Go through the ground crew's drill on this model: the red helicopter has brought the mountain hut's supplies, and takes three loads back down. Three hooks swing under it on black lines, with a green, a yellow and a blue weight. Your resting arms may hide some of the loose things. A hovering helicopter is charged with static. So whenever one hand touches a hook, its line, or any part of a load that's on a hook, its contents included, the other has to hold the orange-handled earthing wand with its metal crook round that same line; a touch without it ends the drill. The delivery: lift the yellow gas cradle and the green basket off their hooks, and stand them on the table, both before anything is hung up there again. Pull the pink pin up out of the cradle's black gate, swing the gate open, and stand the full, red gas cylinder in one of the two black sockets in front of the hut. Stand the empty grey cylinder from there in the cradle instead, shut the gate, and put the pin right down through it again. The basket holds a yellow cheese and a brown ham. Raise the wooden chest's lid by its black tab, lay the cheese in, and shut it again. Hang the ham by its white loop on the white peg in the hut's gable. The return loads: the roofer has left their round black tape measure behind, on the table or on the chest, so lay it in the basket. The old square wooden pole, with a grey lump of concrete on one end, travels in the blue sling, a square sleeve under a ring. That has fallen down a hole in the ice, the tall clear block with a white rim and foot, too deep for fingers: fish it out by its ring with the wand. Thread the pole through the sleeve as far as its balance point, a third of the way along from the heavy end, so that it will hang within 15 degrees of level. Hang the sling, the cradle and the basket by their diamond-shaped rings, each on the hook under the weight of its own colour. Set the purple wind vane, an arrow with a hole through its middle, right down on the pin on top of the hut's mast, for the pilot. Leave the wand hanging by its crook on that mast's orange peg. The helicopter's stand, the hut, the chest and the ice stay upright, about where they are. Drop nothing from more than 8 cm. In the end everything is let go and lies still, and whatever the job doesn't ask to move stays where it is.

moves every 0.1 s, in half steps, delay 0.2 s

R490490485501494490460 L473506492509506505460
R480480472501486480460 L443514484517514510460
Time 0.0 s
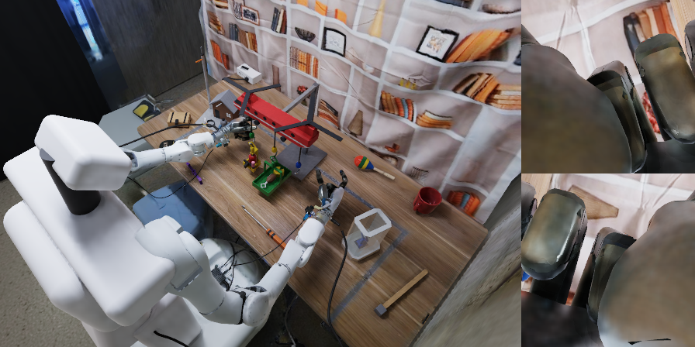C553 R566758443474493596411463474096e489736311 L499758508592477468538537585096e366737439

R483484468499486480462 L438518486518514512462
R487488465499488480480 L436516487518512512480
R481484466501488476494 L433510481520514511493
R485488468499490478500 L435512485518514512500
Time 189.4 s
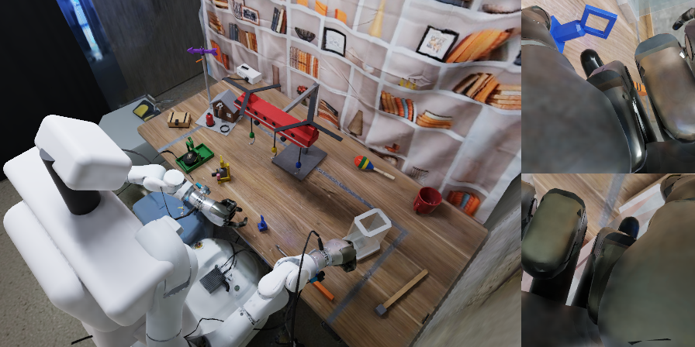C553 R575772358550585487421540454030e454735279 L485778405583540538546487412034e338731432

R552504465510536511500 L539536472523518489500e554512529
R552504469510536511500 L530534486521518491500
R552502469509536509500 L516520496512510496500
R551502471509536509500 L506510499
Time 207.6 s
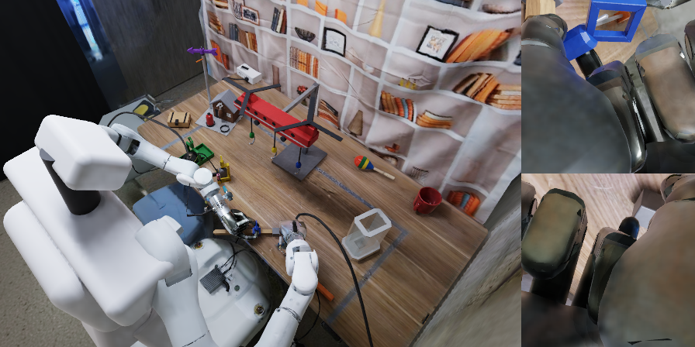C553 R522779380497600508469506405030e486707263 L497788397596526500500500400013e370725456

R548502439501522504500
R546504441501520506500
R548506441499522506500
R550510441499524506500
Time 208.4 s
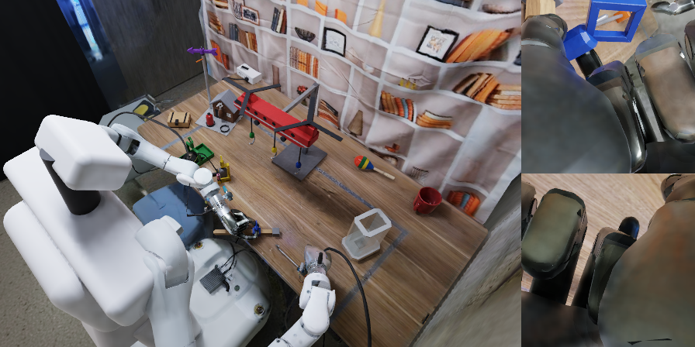C553 R541781357491599511441503419030e475707257 L497788397596526500500500400013e370725456

R523510475499514504500
R518506481500510502500
R512508484500510502500
R511508488501510504500
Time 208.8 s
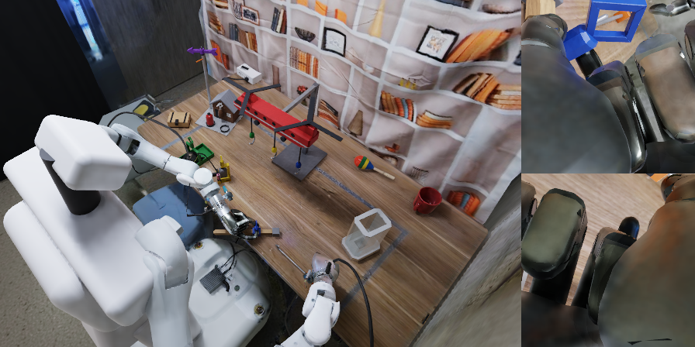C553 R545783353490599511434501425030e473708257 L497788397596526500500500400013e370725456

R509508489501510504500
R509508489500508502500
R509510489500508502500
R509508491500508502500
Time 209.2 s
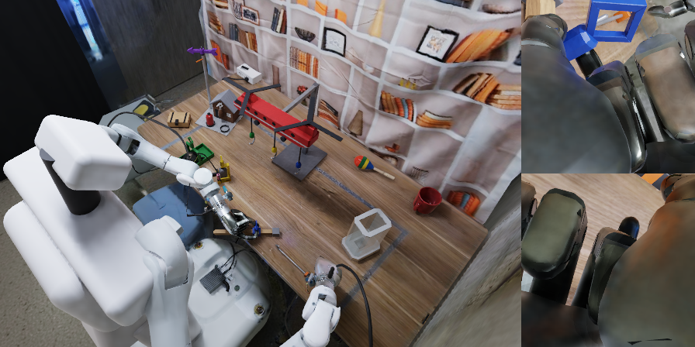C553 R546784351488599512430500429030e472709257 L497788397596526500500500400013e370725456

R505504495
hold
hold
hold
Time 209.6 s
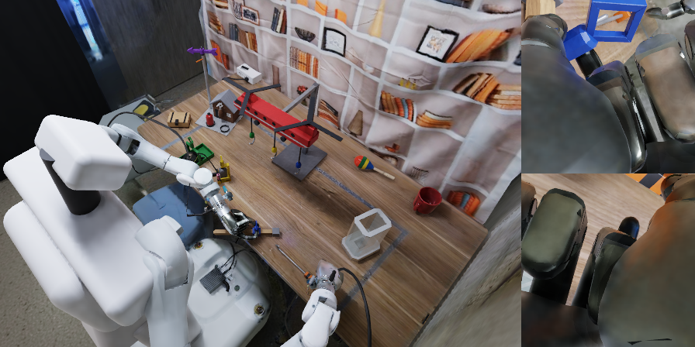C553 R547785350488599512428500431030e471709257 L497788397596526500500500400013e370725456

R494512501
R488524504
R487534506
R493536507
R497532506
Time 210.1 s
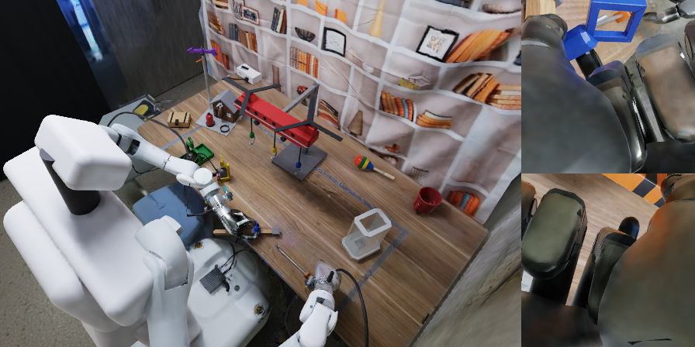C553 R545789351488599512428500431030e471710257 L497788397596526500500500400013e370725456

R499526504
R499518504
R499514504
R501506504500500500469
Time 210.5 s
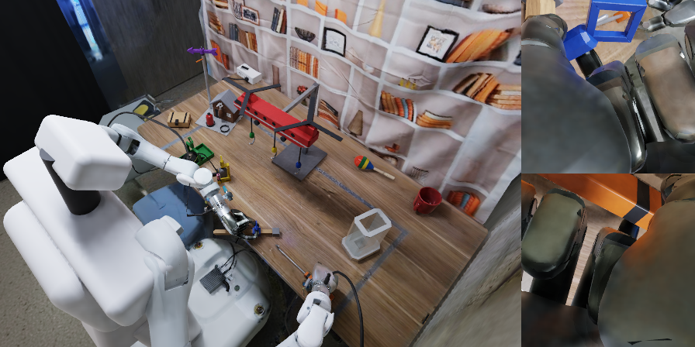C553 R545794351488599512428500431030e471712258 L497788397596526500500500400013e370725456

R500502502500500500469
R500500500500500500490
R500500500500500500490
R500500500500500500490
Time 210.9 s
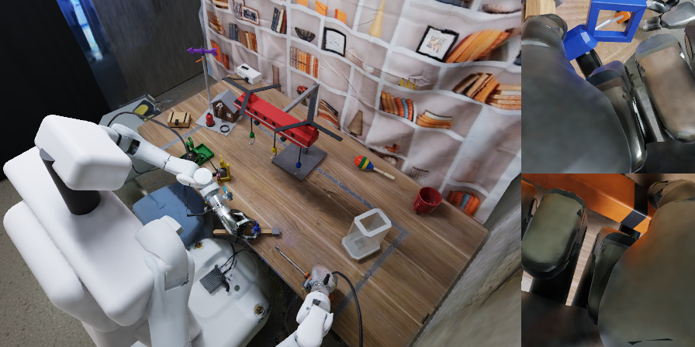C553 R544795351488599512428500431014e470712258 L497788397596526500500500400013e370725456

R500484500
R500470500
R504458501
R504458501
R504474499
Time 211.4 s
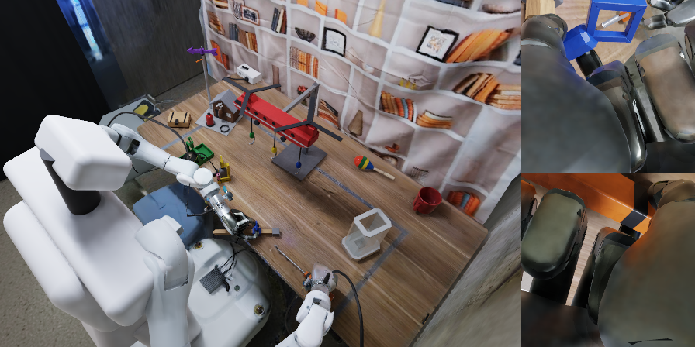C553 R544790351487598512428499431014e470711257 L497788397596526500500500400013e370725456

R502490500
hold
hold
hold
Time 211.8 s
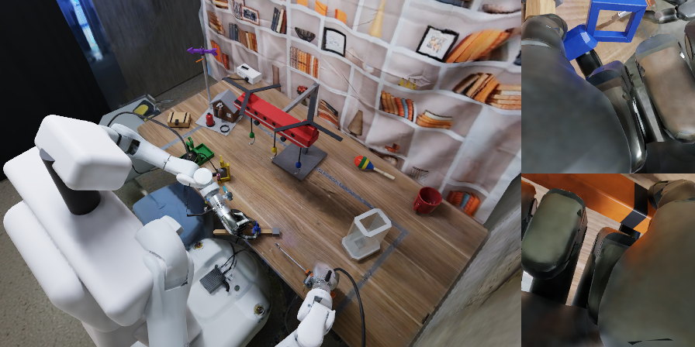C553 R544788351488599512428500431014e470710257 L497788397596526500500500400013e370725456

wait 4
R493474509502502512490
R486450516504504526490
R486442528502506530490
R483446537500508532490
R475448550501506534490
R470450559501506534490
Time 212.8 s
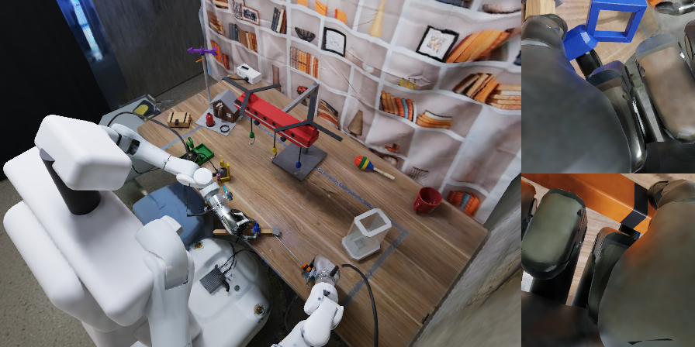C553 R539778356466593515426484435014e474709258 L497788397596526500500500400013e370725456

R469450569499508535490
R466450575497508535490
R470452575496506529490
R475458570495506525490
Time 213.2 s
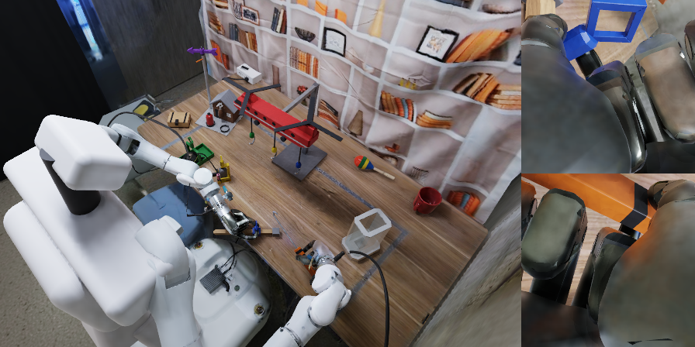C553 R532768368443581517429463440014e482709262 L497788397596526500500500400013e370725456

R480466557497506521490
R482466557497508521490
R480464561493508525490
R484466557495506521490e549486536
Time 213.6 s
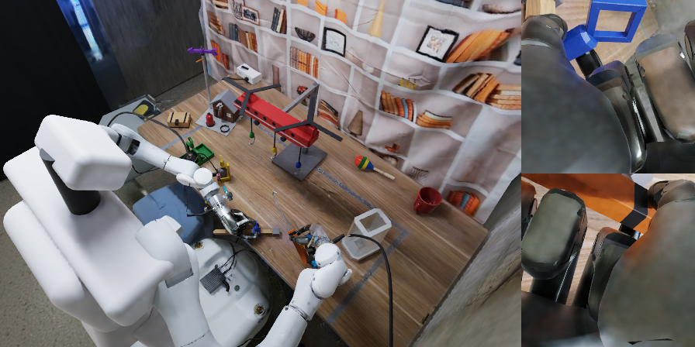C553 R528761380431570519433449445014e491708268 L497788397596526500500500400013e370725456

R490466558495508519490
R490466560491512523490
R493470549494508517490
R497466551493510519490
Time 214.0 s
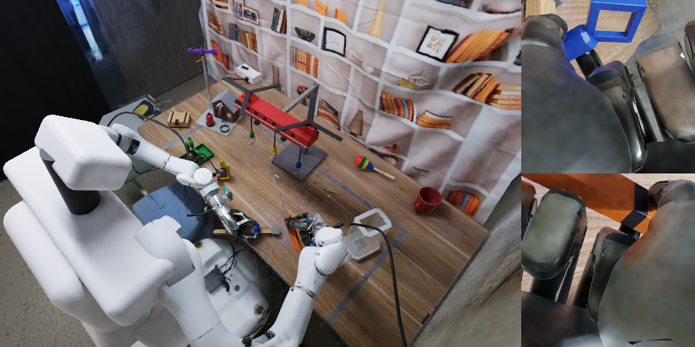C553 R524755392420556522441434454014e501707276 L497788397596526500500500400013e370725456

R496462559490514528490
R502460558490516530490
R508460555490518530490
R512468541491516525490
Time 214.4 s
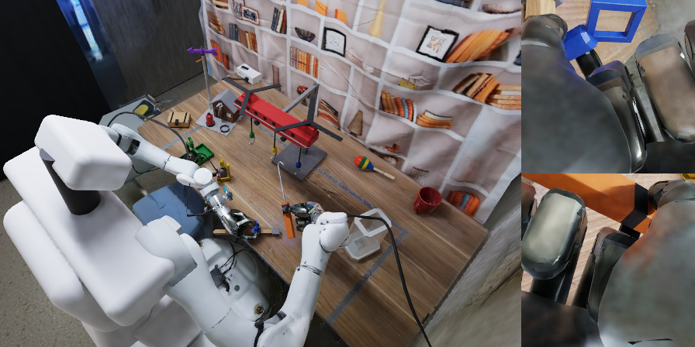C553 R522749401414544526450422464014e507707285 L497788397596526500500500400013e370725456

R514474528493514521490
R512484514497508510490
R507492507
hold
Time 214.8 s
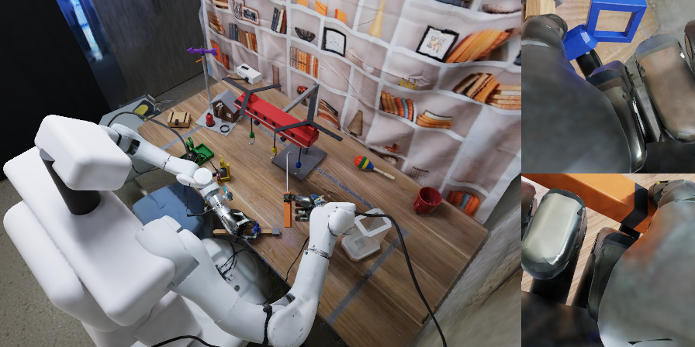C553 R524745406411532532458413472014e512708293 L497788397596526500500500400013e370725456

hold
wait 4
R514494496496500501490 L503478506498494500490
R529488490 L505454509496488503490
R541486486 L508436515494484503490
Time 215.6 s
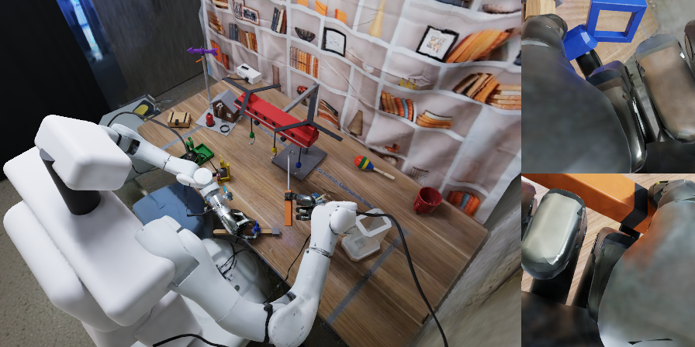C553 R525744406410532531460413473014e513706294 L497786398596527503503499400013e368723457

R540488484e515464494 L509430519494482503490
R525500474e507466481 L514434530495478505490
R517512461 L517438538495476505490
R504514473 L524446545497472505490
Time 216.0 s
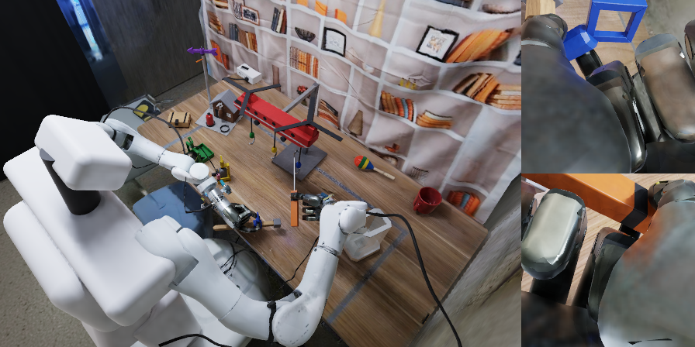C553 R531742403411532531459413473014e515702293 L499776402594531514516495401013e365720459

R500510488 L527454549497470505490
R499502496 L535462546499470504490
L541470547500468502490
L550472538504466499490
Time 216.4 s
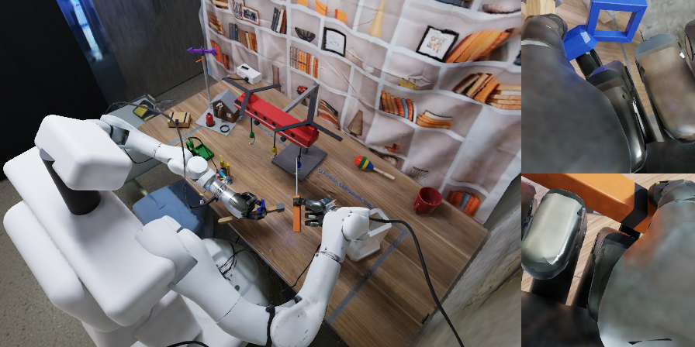C553 R531743400411532532459413473014e514700290 L504768413587536533538494408013e364718460

L552474529506466497490
L555474519505470495490
L557476518507472495490
L536486511506484497490
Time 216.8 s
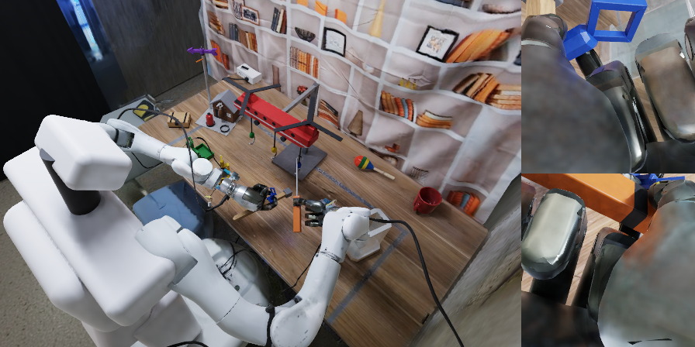C553 R531743400411532532459413473014e514700290 L514763420577533555559497419013e370722458

Re504490499 L530486512503490495490
Re504490499 L531484522503488495490
L531482522503488495490
L522486513504492497490
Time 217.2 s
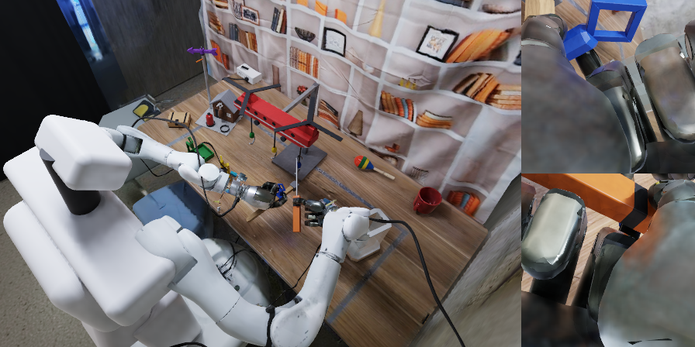C553 R531743400411532532459413473014e514700289 L522760424570529565568498427013e378726455

L516488514504494497490
L516488514504494497490
L514488514502494498490
L514490510
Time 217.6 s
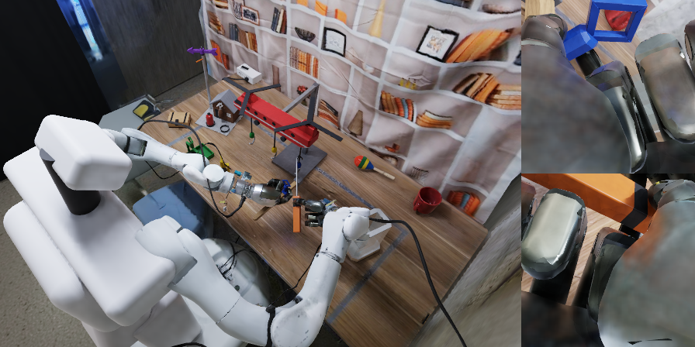C553 R531743400411533531459413473014e514699289 L525758426568527568571498430013e381727453

L512490511502496498490
L512492511
L511492509502496498490
L509494509
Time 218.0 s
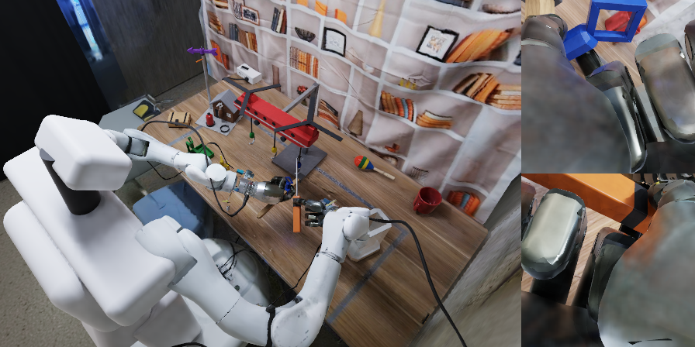C553 R531743400411533532459413473014e514699289 L527757428567526570573498432013e383727453

L505494503
L502496502
L502496502
L502496502
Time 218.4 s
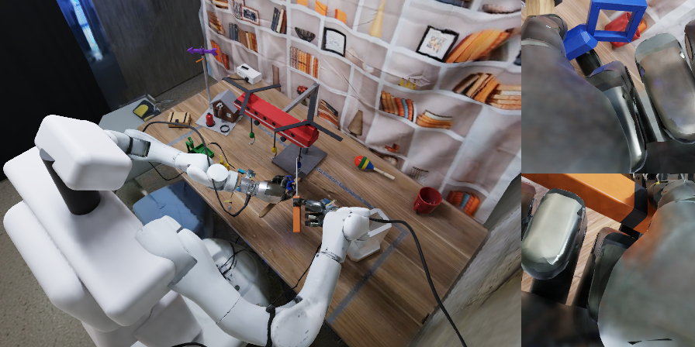C553 R531743400411533532459413473014e514699289 L528757429566526571574498432013e384728453

L502496502
L502496502
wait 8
L505498507
L512496516
L517494520
